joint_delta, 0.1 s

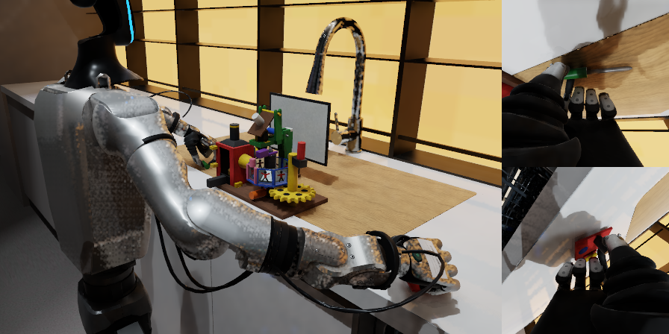R joints -4 -56 -2 42 5 -16 9, 318 -399 26, 58 51 -63, -72 68 -12, 14, tips -4 -81 140, -3 -111 141, 3 -82 91, 19 -84 92, 32 -91 85. L joints -48 65 -50 41 20 -33 -16, 368 239 7, -7 -26 -96, 97 -25 0, 12, tips -1 89 135, 0 116 137, 6 89 85, 19 95 85, 32 100 78. Camera -221 -670 378, 60 73 -33, 77 -64 0

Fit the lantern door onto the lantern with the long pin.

R501504501494497505496486 L500500500500500500500488i500500500m500500500r500500500
